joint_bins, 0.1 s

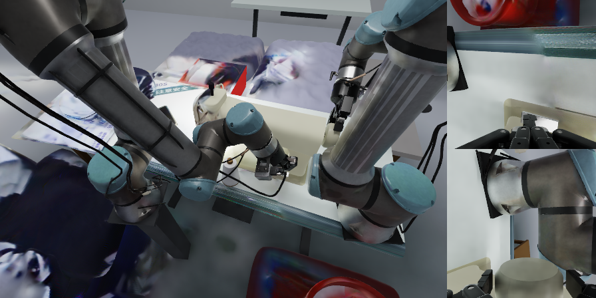R joints 77 -89 120 -62 -87 -89, 199 -264 171, -82 26 -51, -50 14 86, 87. L joints -8 -83 140 -175 -79 277, 116 -124 73, 12 -46 -88, 23 87 -43, 1. Camera -269 11 664, 62 10 -78, 10 -99 -5

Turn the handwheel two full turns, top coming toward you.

128 128 128 128 128 128 255 128 129 128 127 128 128 1
